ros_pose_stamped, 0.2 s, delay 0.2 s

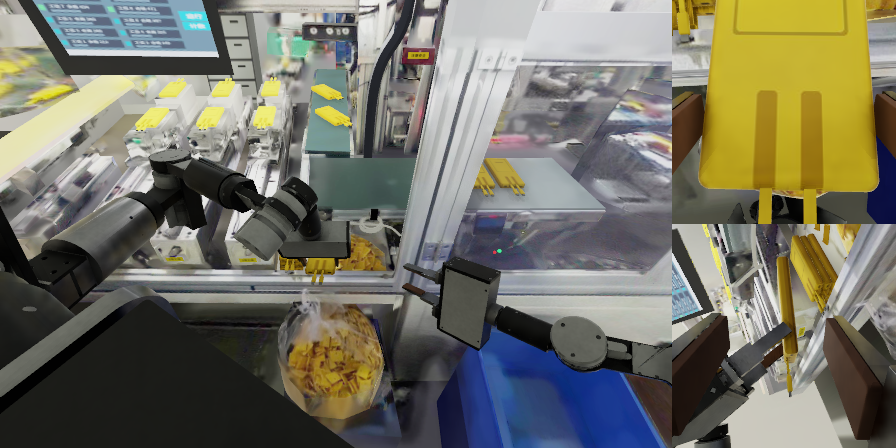R 556 116 204, 22 93 -29, -28 -22 -93, 40. L 517 313 172, 34 13 -93, 48 -87 6, 68. Base. Head 32 42. Camera 120 29 729, 63 39 -67, 53 -85 1
right_pose: {position: {x: 0.5561, y: 0.1159, z: 0.2042}, orientation: {x: -0.782, y: 0.180, z: -0.003, w: 0.597}}
right_gripper: {position: 0.0404}
left_pose: {position: {x: 0.5169, y: 0.3128, z: 0.1717}, orientation: {x: -0.950, y: -0.250, z: -0.185, w: 0.019}}
left_gripper: {position: 0.0680}
base: {forward: 0.0000, left: 0.0000, turn_left: 0.000}
head: {pan: 0.557, tilt: 0.732}

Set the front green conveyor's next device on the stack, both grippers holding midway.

right_pose: {position: {x: 0.5561, y: 0.1159, z: 0.2042}, orientation: {x: -0.782, y: 0.180, z: -0.002, w: 0.596}}
right_gripper: {position: 0.0402}
left_pose: {position: {x: 0.5305, y: 0.3844, z: 0.1303}, orientation: {x: -0.924, y: -0.310, z: -0.214, w: 0.065}}
left_gripper: {position: 0.0560}
base: {forward: 0.0000, left: 0.0000, turn_left: 0.001}
head: {pan: 0.555, tilt: 0.730}
